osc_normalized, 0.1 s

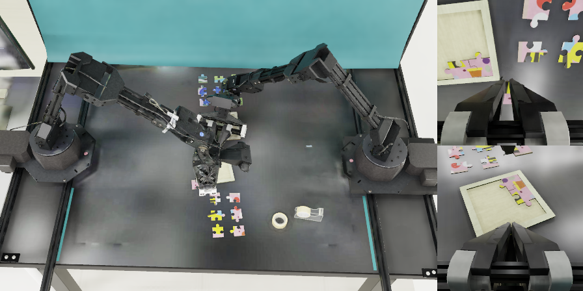R 41 10 15, -89 21 -41, 23 97 1, 0. L -86 30 44, 1 1 -100, -99 -12 -1, 4. Camera -773 -23 1254, 56 1 -83, 3 -100 0

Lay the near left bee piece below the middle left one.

[0.000, 0.000, 0.000, 0.000, 0.000, 0.000, 1.00, -0.027, 0.014, -0.041, 0.004, -0.001, -0.003, 1.00]
